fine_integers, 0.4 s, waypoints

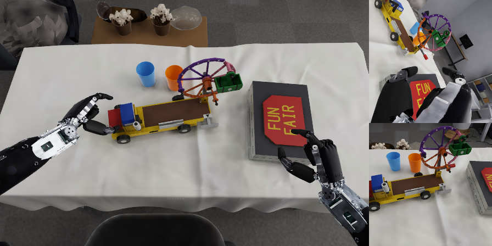R 321 -281 201, 77 61 -21, 51 -38 77, 47, tips 28 6 146, 17 74 142, 2 26 75, -14 30 76, -32 34 79. L 446 184 120, 36 -67 -65, 93 27 24, 81, tips -16 -3 142, -7 99 136, 6 33 70, 22 35 69, 39 39 69. Camera 112 -23 772, 42 0 -91, -1 -100 0
32109,-28104,20119,16494,16556,18694,4690,2840,603,14571,1698,7449,14245,178,2640,7477,-1443,2962,7613,-3173,3367,7886,44585,18372,11993,14900,17648,-3937,8118,-1627,-308,14220,-716,9879,13633,565,3313,6958,2206,3459,6858,3870,3867,6945

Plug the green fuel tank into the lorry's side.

32108,-28096,20130,16499,16547,18702,4953,2840,606,14571,1693,7386,14241,180,2645,7466,-1443,2963,7613,-3173,3367,7885,44110,20245,15081,17430,15090,-2623,8816,-1627,-294,14221,-716,9877,13633,565,3314,6957,2206,3459,6857,3870,3867,6944
